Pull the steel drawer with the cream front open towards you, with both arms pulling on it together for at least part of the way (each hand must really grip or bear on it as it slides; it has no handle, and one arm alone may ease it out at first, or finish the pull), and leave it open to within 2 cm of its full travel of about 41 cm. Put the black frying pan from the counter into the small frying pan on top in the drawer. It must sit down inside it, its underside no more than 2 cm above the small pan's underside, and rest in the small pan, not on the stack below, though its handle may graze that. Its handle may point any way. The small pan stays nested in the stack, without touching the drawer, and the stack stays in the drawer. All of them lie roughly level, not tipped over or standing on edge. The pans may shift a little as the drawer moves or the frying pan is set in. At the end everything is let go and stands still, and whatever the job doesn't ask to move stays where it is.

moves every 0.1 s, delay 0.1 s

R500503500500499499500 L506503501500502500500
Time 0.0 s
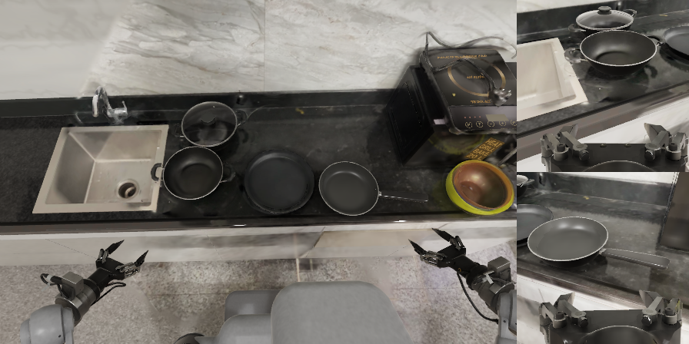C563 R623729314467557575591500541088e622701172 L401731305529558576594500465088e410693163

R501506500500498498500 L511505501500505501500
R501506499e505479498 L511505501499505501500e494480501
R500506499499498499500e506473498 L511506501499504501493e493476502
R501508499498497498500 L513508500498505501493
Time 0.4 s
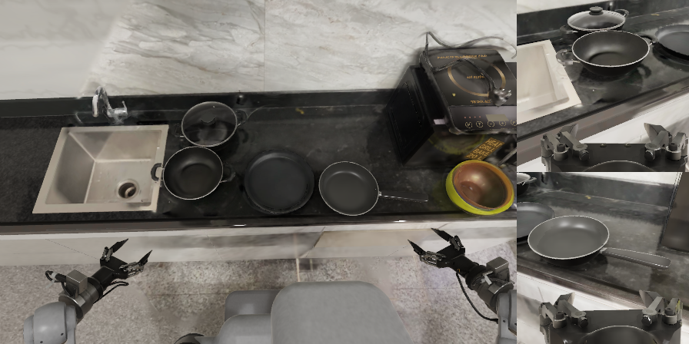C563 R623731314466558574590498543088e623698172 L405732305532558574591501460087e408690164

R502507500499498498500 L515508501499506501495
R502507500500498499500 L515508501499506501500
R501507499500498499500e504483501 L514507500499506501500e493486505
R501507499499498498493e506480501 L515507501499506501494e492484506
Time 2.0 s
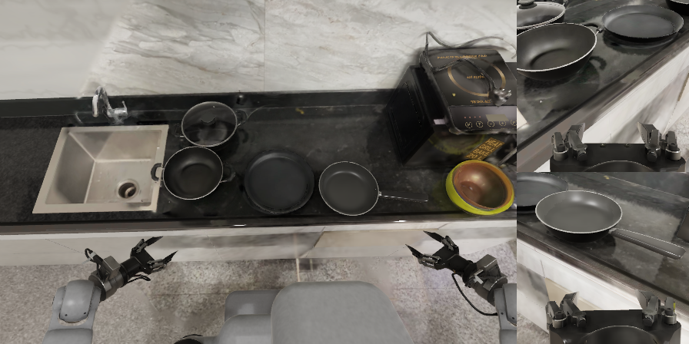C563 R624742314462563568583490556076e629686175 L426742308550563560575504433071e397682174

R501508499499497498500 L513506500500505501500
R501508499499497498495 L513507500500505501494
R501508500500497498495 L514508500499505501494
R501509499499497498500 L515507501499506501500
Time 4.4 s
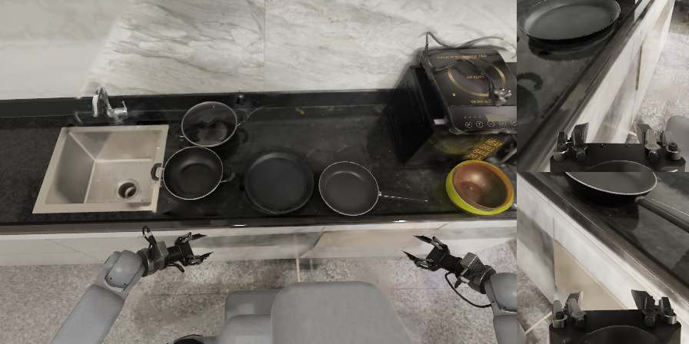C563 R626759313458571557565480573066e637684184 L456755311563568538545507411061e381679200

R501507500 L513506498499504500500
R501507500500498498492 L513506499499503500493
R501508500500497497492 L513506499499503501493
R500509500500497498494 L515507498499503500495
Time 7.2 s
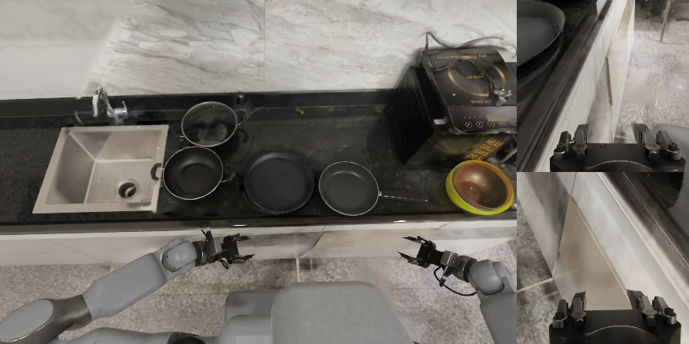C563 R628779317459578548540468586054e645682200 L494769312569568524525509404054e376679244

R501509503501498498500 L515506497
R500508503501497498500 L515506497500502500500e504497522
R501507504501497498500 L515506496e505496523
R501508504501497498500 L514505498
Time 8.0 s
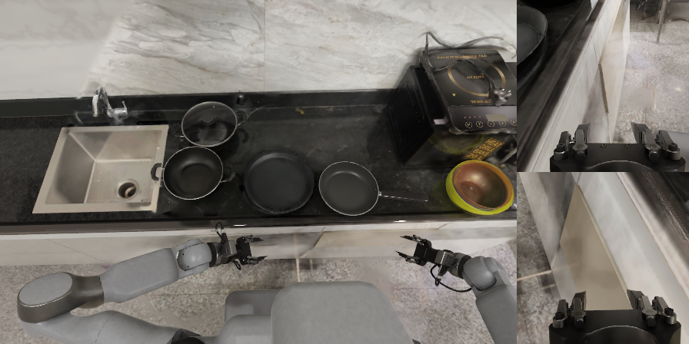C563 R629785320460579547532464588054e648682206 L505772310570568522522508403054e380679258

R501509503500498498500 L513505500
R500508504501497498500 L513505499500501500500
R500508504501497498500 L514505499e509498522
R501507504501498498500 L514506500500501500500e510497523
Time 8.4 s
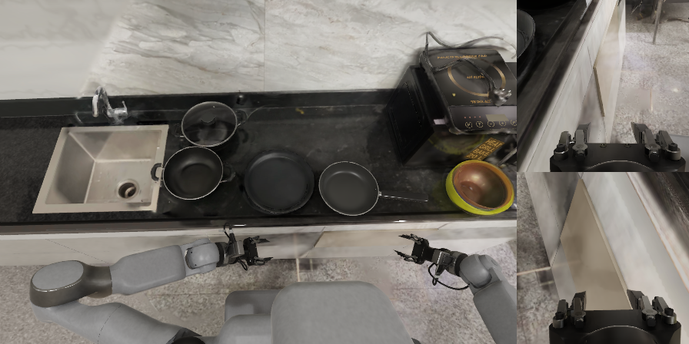C563 R629788321461579546528462588054e649681209 L511774310571568521521509403054e383680266

R501506504501498498500 L511505499500502500500
R501506503501498498500 L510504500
R500506504501498499500 L509505500
R500505503500498499500 L509504500500501500500
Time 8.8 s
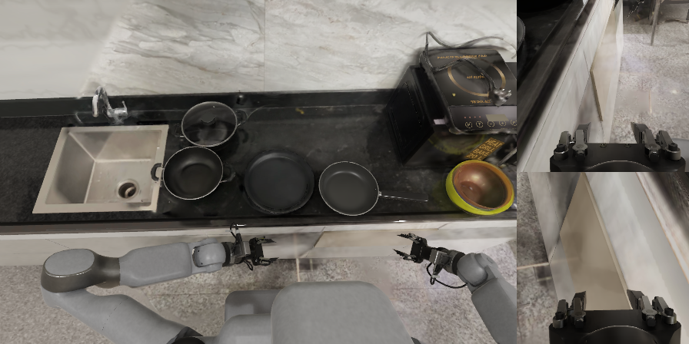C563 R629791323461580547525460588054e650681212 L515775310571567520519509402054e386680273

R501505503 L508504500e508497514
R501504503501498499500 L508503501e508495514
R500504502 L506503500
R500504502500499499500 L505503500501501500500
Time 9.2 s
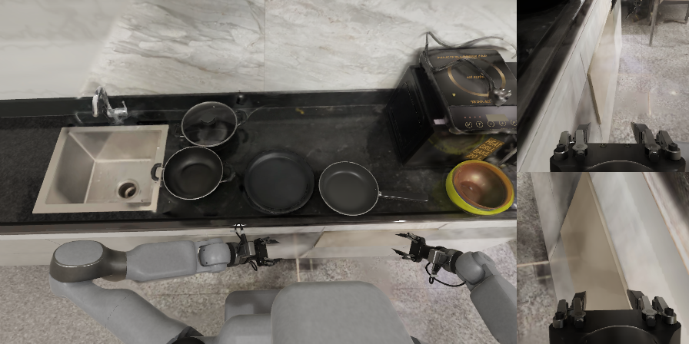C563 R630792323461580546523460589054e650681214 L519776310571567520519509402054e389680277

R500503503500499499500 L505503500
R501503503501499499500 L504504500
R501503502 L504503500e506496509
R500503501500499499500 L505502500e507495510
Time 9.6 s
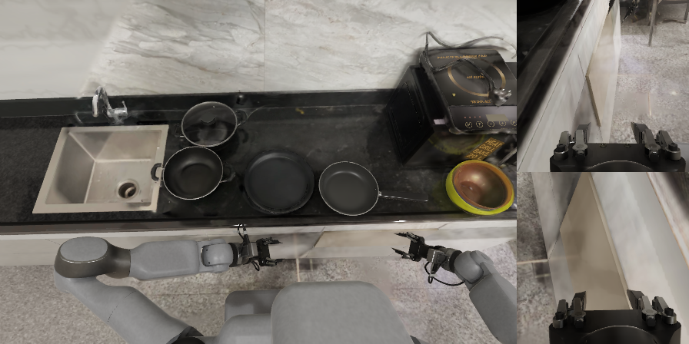C563 R630794324462580546521459589054e651681216 L521777310572567520518509402054e390680280

R500502502 L504502500
R500502502500498499500 L504502500
R500503502 L504502501
R500503502 L504503500500501500500
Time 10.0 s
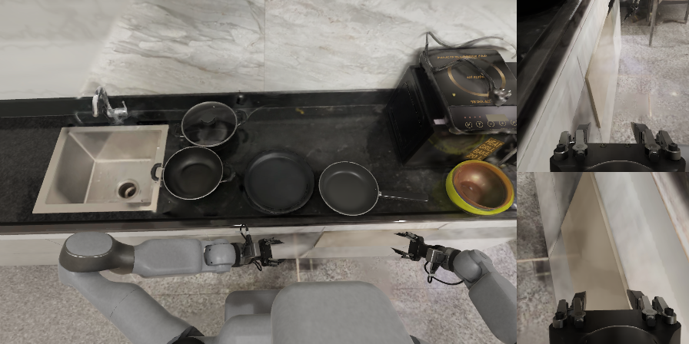C563 R630794325462580546519459589054e651681217 L522778310572567520518510402054e392679283

R500503501501499499500 L504503501
R500503501 L505502501
R500503501 L505501500e507497509
R500502501 L503501500e505496507
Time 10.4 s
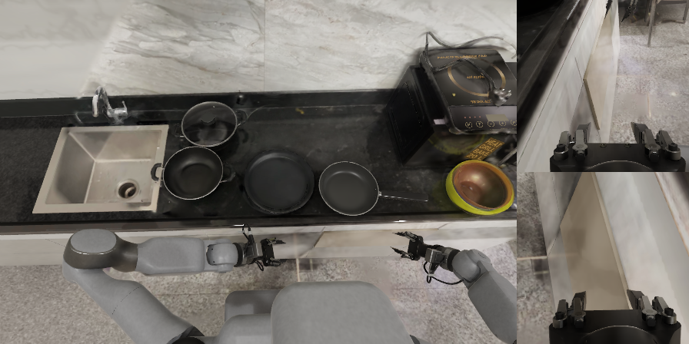C563 R630795325462580546518458589054e651681218 L524778310572567519517510402054e394679285

hold
hold
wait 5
R500503504 L505502501
R499507509 L511503502
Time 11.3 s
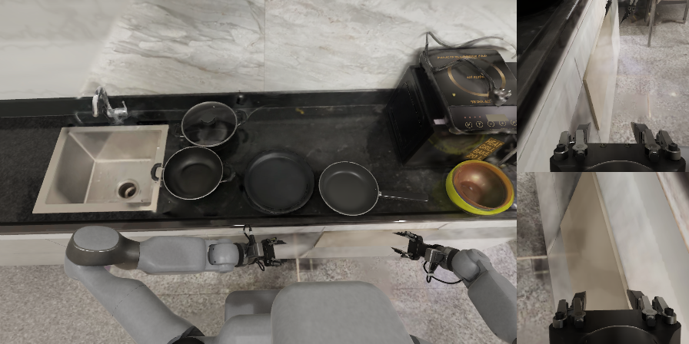C563 R630796326462580546518458589054e651680220 L525779310572567519517510402054e396679287

R500509512 L515504502500501499500
R501506507 L510503502
R501506504 L509503502
R501508504 L512503502e513499514
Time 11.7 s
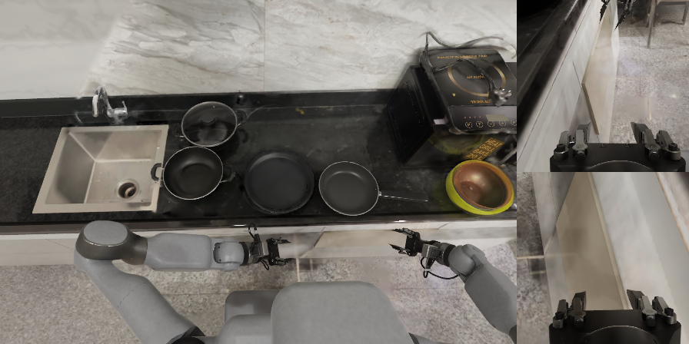C563 R630799330462580546518457589054e652680226 L529780311572567519517510402054e399680291

R500507503 L515503502e516499516
R501506500 L513504502
R501504499 L513504503500501499500
R500504498 L514504502
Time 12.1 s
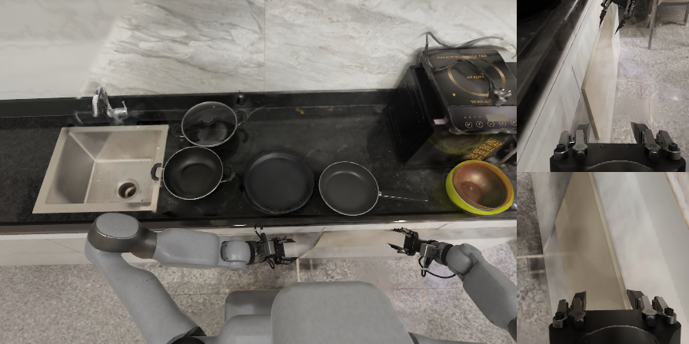C563 R630801331462580546518457589054e652679229 L535781312573566519516510402054e405681297

R500505496 L514504503e516501514
R500506494 L515504502e518499514
R501508492 L514505502
R501509490 L513505503
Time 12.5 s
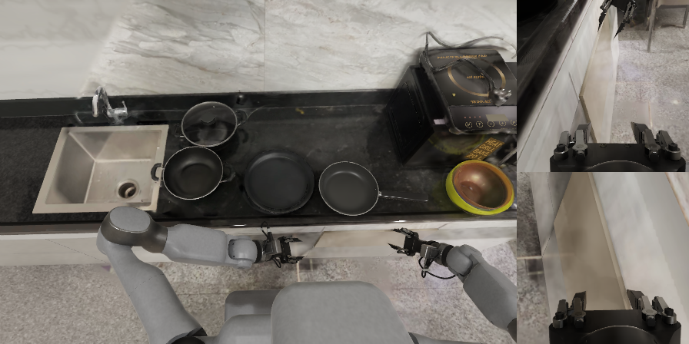C563 R630801331461579548519456588054e652679229 L540783313573566518516510402054e410682301

R501510488 L514504503
R501512485 L514503503500501499500
R501513483497499499500 L515503502e517499511
R501513480497499499500 L515504502e519497512
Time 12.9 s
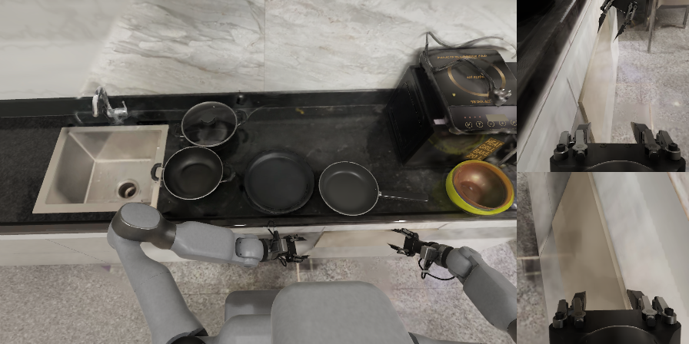C563 R630801331461578549519455587055e652679228 L545784314574565518515509402054e415684304

R501513477496499499500 L514505502
R501514474496500499500 L513505504
R501514473495499499500 L514504503500500499500
R501513471495499499500 L514503502
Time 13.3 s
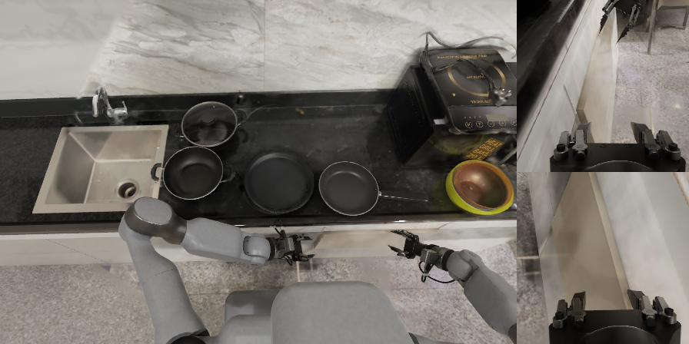C563 R630801328461578550519454587056e652679225 L551786316574565518515510402054e423684309

R502513468495499499500 L514504502e519497509
R501513467495500499500 L515504502e521495510
R501513467495499499500 L513504503500501500500
R502513467495499499500 L513504504
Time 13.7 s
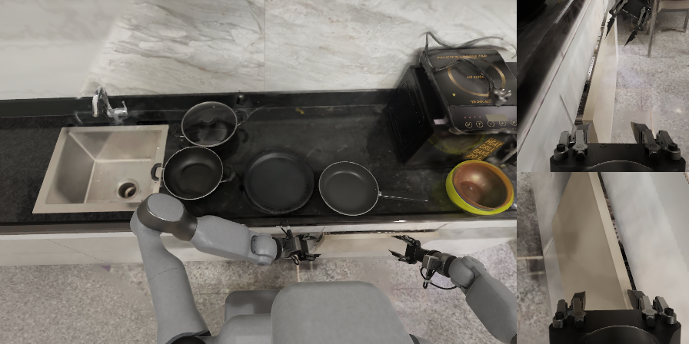C563 R630801323461578550518454587056e651680220 L557788317574565517515509402054e429684312

R501513470495499499500 L510503502
R501513470495500499500 L512503501500501499500
R501513469495499499500 L513504502e515501505
R502513469495499499500 L513503502e515500505
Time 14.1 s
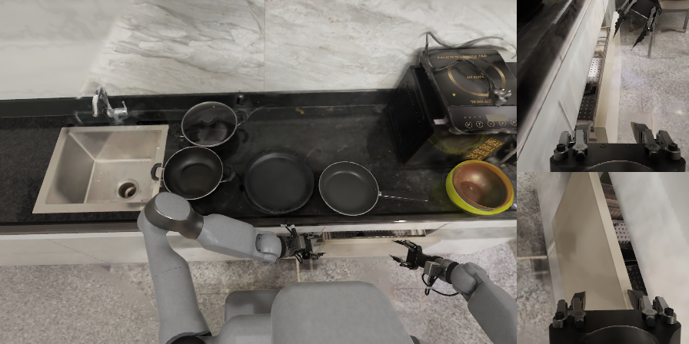C563 R630801318461578550519454587056e650680215 L562789318575564517514509401054e433686313

R501508477495499498500 L510503502
R501502484495499498500 L509503503
R501498489496500499500 L510503501
R501496497496500500500 L509502500
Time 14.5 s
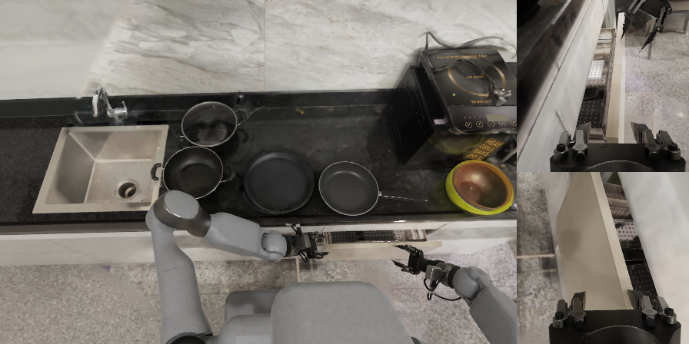C563 R630801314462580547517456588056e650679212 L565790319575564517514509401054e437686314

R500494504496499500500 L506501500
R500493509497498499500 L505501501
R501494509 L504501500500500499500
R501494508498499500500 L504501500
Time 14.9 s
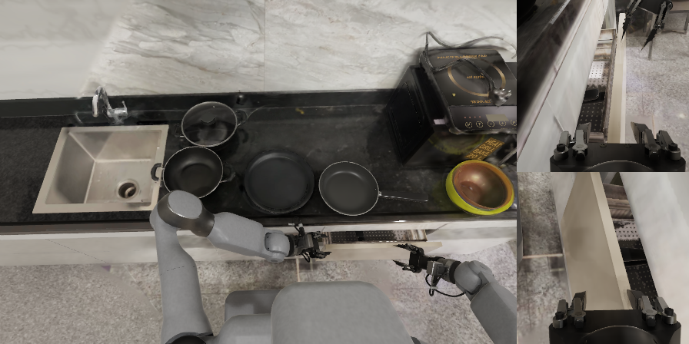C563 R630799315461582542516461591054e650679214 L567790319575564517514509401054e439687315

R501494508 L503501499
R502494509499499500500 L503500499
R502496505 L503500499
R501495507499499499500 L503500500
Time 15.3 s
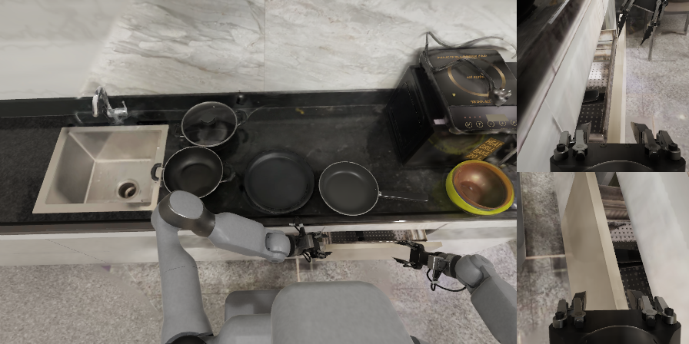C563 R630797317460583539515464592054e651679216 L568791319575563517514509401054e440688315

R500495506 L502500499
R500495507499499500500 L502500499
R501496505 L502500499
R501495507 L503500499
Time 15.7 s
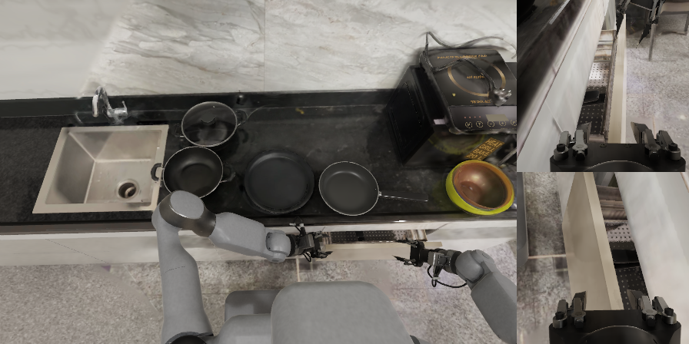C563 R630796318460584536513466593054e651679218 L569791320576563517514509401054e440688315

R501495506499500500500 L502500499
R500496506 L502500499
R501495507499499500500
R501496505 L501501500
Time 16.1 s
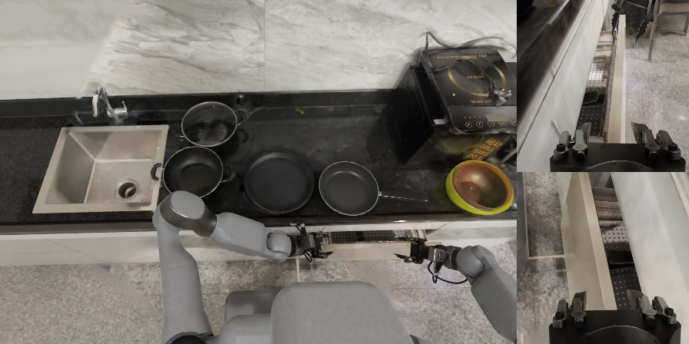C563 R630795319460585535513468594054e651679219 L569791319576563517514509401054e440688315

R501495507499499499500 L501501500
R501496506
R500496506
R501498502
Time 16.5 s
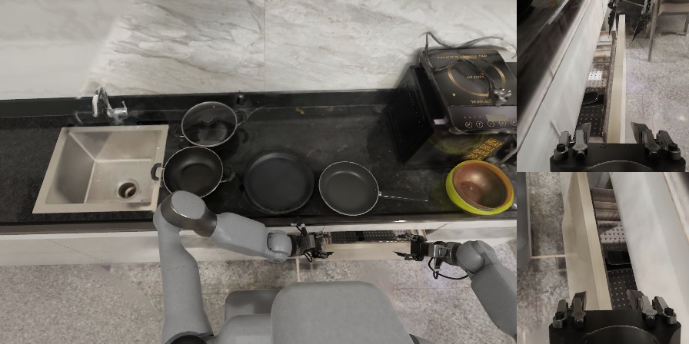C563 R630794321460586533512469594054e652679221 L569791319576563517514509401054e441688315

R501498501
R500498501
R500498502
R501499501
R500499501
hold
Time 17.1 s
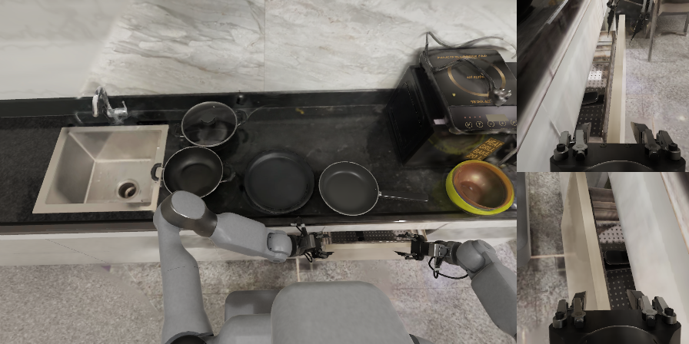C563 R630794321460586533512469594054e652679223 L569791319576563517514509401054e441689315

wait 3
R500505499497499500500 L502506500500501500500
R500510499495498500500 L505511500
R501514500494497500500 L505515500499501500500
R502516497494497500500 L504516499
R502516497494497499500 L503516500499501500500
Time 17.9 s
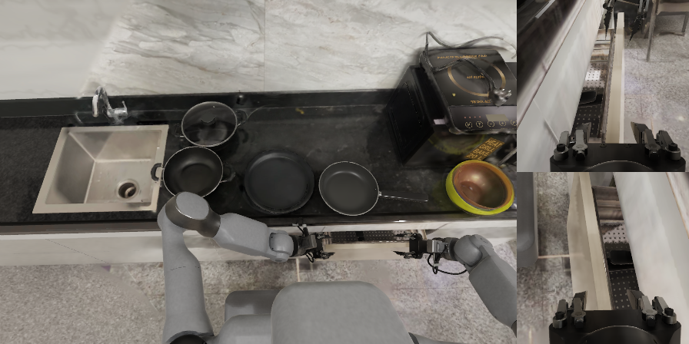C563 R630797322459587527509475596054e652679228 L572795319576563516513508401054e443691316

R502515497493497499500 L504515499
R501514498493497500500 L504515500
R502514498494498500500 L504515499499502500500
R503514497495498499476 L503514499499502500476
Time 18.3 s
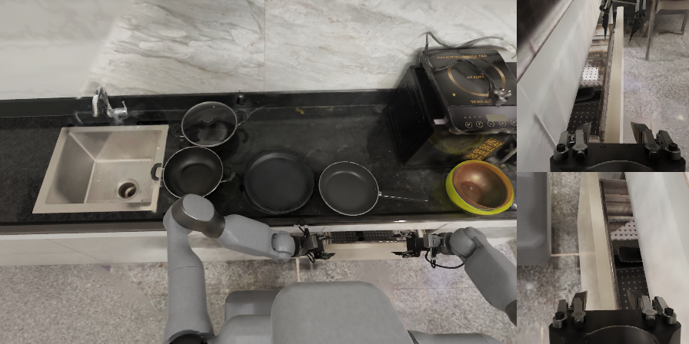C563 R630803321458589517505484599054e652678238 L574801319577563513511507401054e446695316

R502512497495498499476 L502512502500501501476
R501507498497499500460 L501507499500500501460
R501504499499500500466 L500503499500500500465
R502503499500500500477 L499502499500500500476
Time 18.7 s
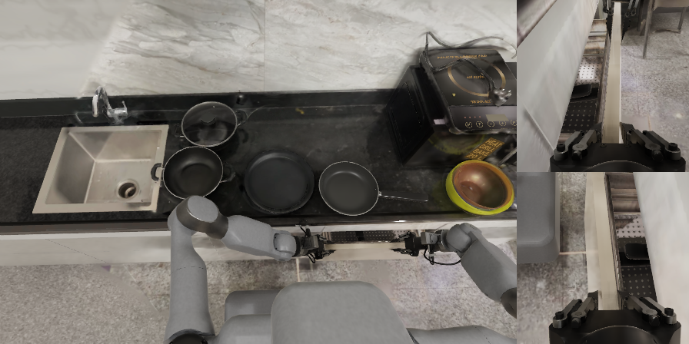C563 R630805321458590512502487599024e652678243 L575804319576563513511507401024e448697315

R502502499500501500477 L499502500500500500476
R502502499499501499477 L499502500500500500476
R502503495 L499502496
R502502491498500500490 L499502492499501500490
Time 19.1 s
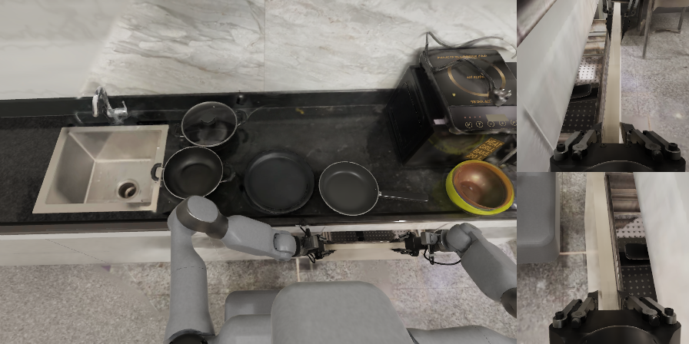C563 R630805321458590512503488599024e652678243 L575804319576563513511507401024e448697315

R502502485497499500490 L499502486
R502503482497499500490 L499502482498502500490
R502503483497499500490 L499502483e503497501
R502502483497499499490 L499501484498502500490e503497501
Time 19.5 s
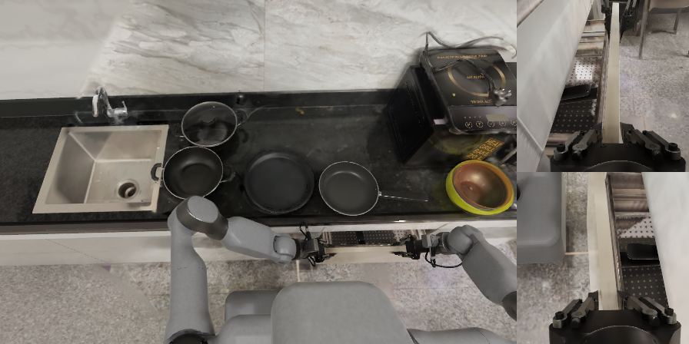C563 R630805316458590509501490600023e652678241 L575804315577563511509505401023e448698315

R502502482497499499490 L499502482498502500490
R502502481496499500490 L499502481498503500490
R502502483496499500490 L499501484
R502502483497499500490 L499501484499502501490
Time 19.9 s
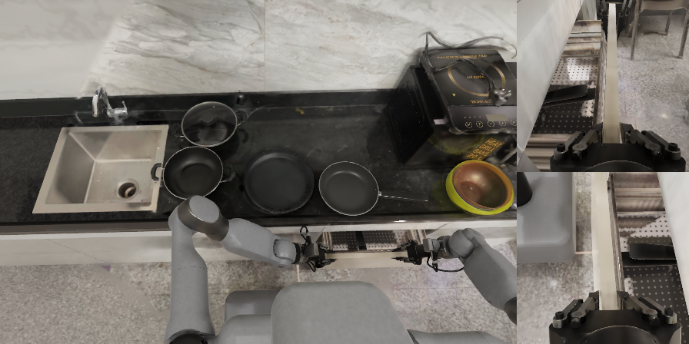C563 R630805310458591505499494600021e652678238 L575804309577563507507503400021e449697316

R502502482497499499490 L499501483498502501490
R502502481497499499490 L499501482
R502502482497499500490 L499501483499502500490
R502502486 L499501486
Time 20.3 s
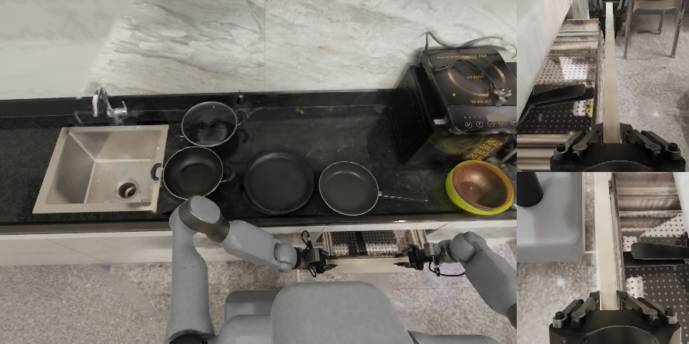C563 R630805304458591501498498600020e652678235 L575804303577564504504501400020e449698316

R502502486498500500490 L499501486499502500490
R502502484 L499501485
R502502481 L499501482498502500490
R502502480498500499490 L499501481
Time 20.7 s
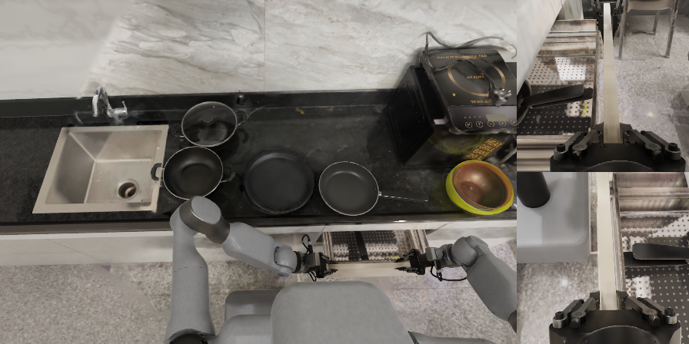C563 R631805299458591500498498600019e652678231 L576804298577564502503500400019e450698316

R502502484 L499501486
R502502484 L499501485
R502502482 L499501483499502500490
R502502480 L499501480498503500490
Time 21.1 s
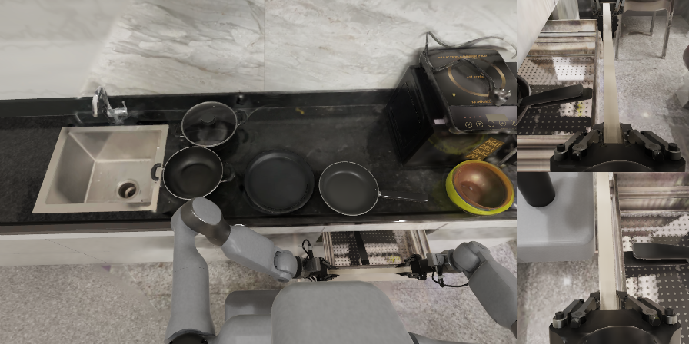C563 R631805295458591500498499600019e652678226 L576804293577563501503499400019e450699315

R502502480 L499501481498503500490
R502502483 L499501485
R502502483 L499501484499502501532
R502502481 L499501483499502501532
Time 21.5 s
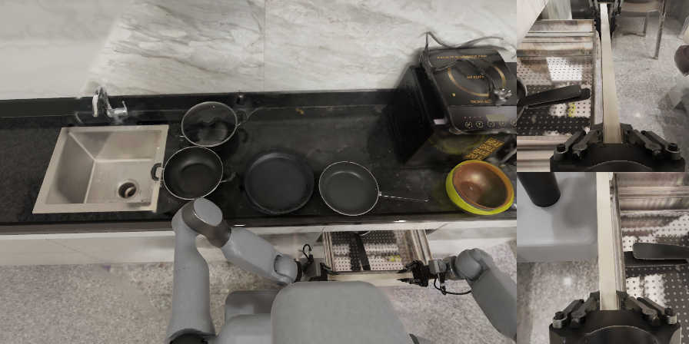C563 R631805290458591500498499600019e652678221 L576804288577564499500498400023e451701315

R502502479 L499501481499502500528
R502502480 L499501481499501500509
R502502485 L499501485
R502502485 L497498485
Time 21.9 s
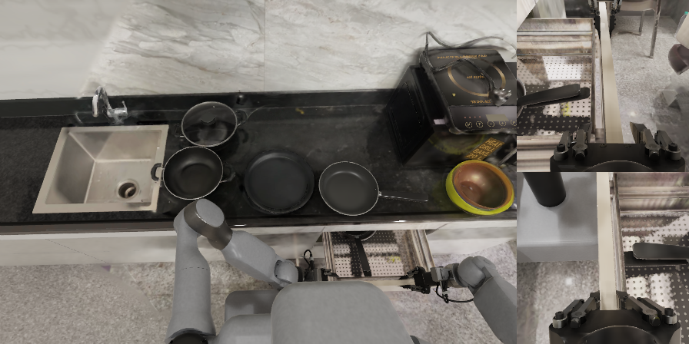C563 R631805284458591499497499600019e651678216 L576804282577564497499497400051e451702315

R502502484e497504485 L495497485499502500500
R502502481e496504483 L494496483
R502502482 L493496485
R502502484 L493496486499501500500
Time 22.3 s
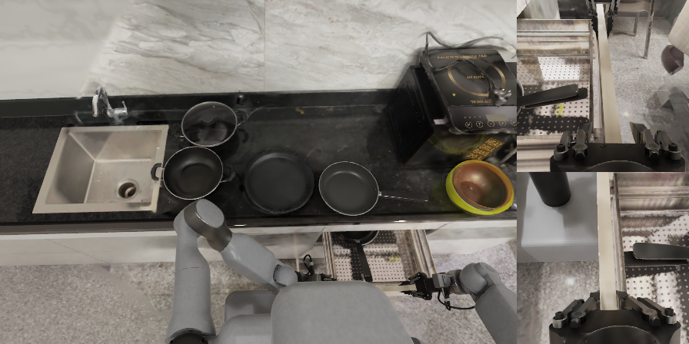C563 R631805279458591499497499600019e649679211 L575803277577563496498496400051e451702315

R502502485 L492495488
R502502485 L490493491499502500500
R502502485 L488491492
R502502484 L488491492
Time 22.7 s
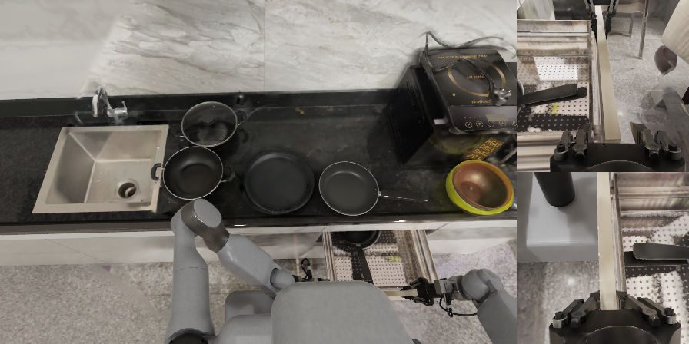C563 R631805274458591499497499600019e648679207 L571800273577563494496494400051e449700315

R502502484 L488491491
R502502485 L489492491499501500500
R502502484 L489491494
R502502482 L490489495
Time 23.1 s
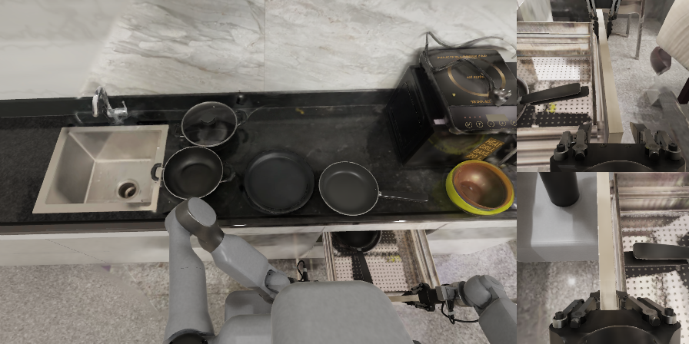C563 R631805270458591500497499600019e647679202 L567797270577563493496493400051e445698315

R502502481e493504484 L490487495
R502502481e493504484 L490487495
R502502485 L491490496
R502502485 L491490498
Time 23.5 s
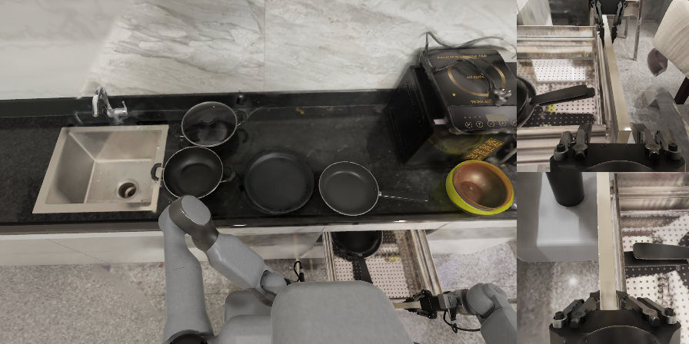C563 R632805264458591499497499600019e644679197 L564792269577563493496493400051e442694315

R502502483 L490490500
R502502479 L489488501
R502502479 L489488501
R502502483 L491490500
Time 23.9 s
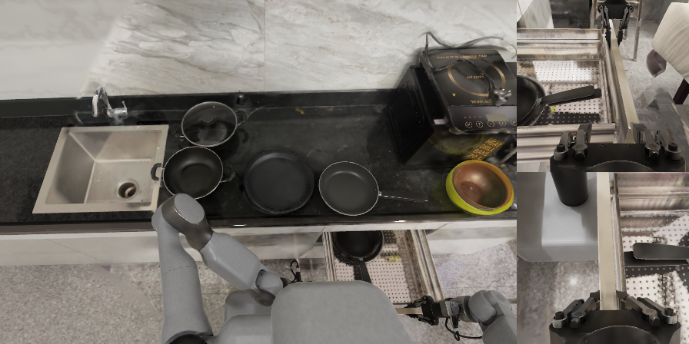C563 R632805259458591500497499600019e642679193 L561788269577563493496494400051e438690314

R502502484 L492492503501500500500
R502502482e493503487 L491491505
R502502480e491504485 L490490508501499500500
R502502480 L491490508
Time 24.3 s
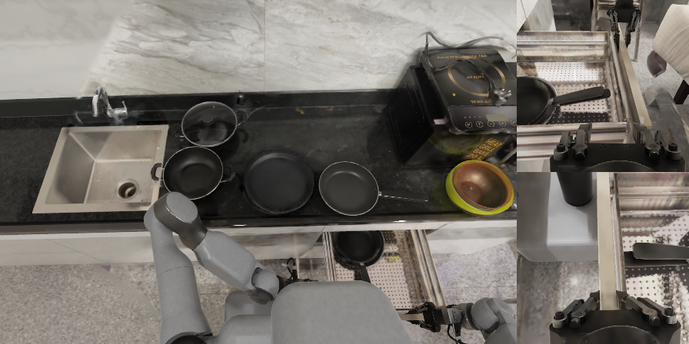C563 R632805253458591499497499600019e640679189 L558784272577563494497495400051e435686314

R502502485 L493492505e495487499
R502501485 L493493507501500501500
R502501483 L492493509
R502502480 L492492511501499500500
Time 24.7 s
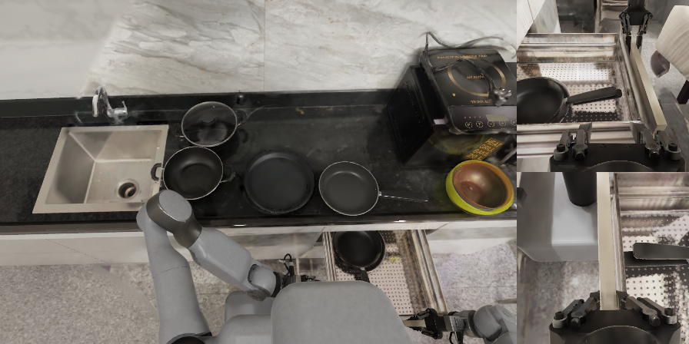C563 R632805250458591500497499600019e638679186 L556782274577564495497495400051e432682313

R502502480 L492492512
R502501484 L494494508
R502501485e493502491 L494494509501499500500
R502501485e493503490 L493493510
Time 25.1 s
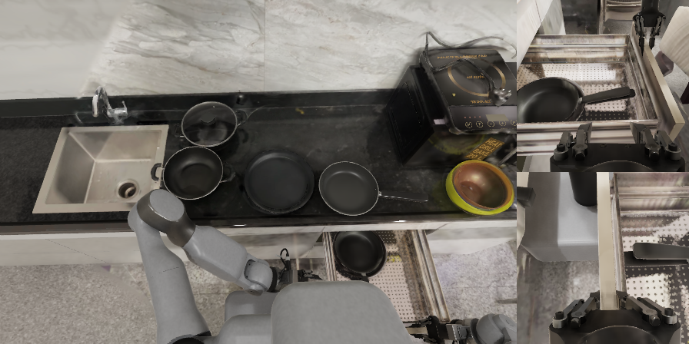C563 R632805244458591499497499600019e635678182 L554779279577563497499497400051e428677311

R502502485 L492493511501499500500
R502502486 L493493512
R502501488 L494494508
R502501488 L494493509501499500500
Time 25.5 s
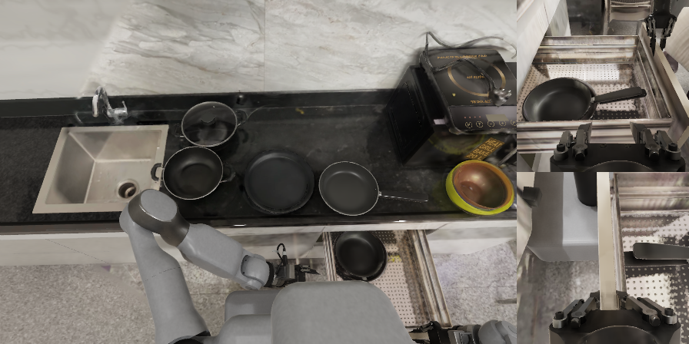C563 R632805240458591500497499600019e633679179 L551777283577564498499497400051e425674310

R502501488 L493493510
R502501488 L492492511501499500500
R502501488 L492493512
R502501490 L494495508e490497494
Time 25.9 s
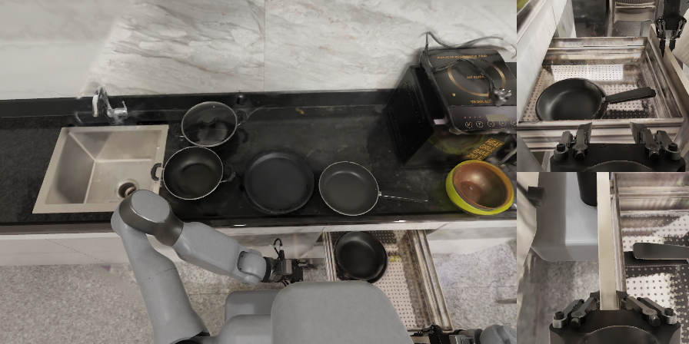C563 R632805237458591500497499600019e632678177 L549774288577563500501499400051e422670308

R502501491 L495495508500499500500e490497494
R502501492 L495492511501498500500
R502501491 L494492512
R502501494499500500526 L495492510
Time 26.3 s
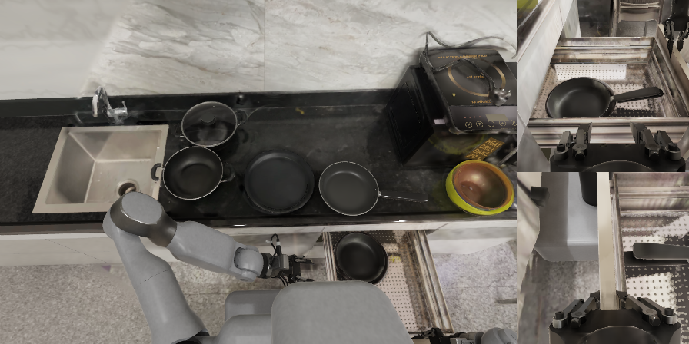C563 R632805236458591499497499600019e631678176 L547772291577564501502499400051e419669306

R502501496499500500526 L495493509
R501495497499500500523 L497496507
R500489498499499500507 L498498504
R500486500e493497493
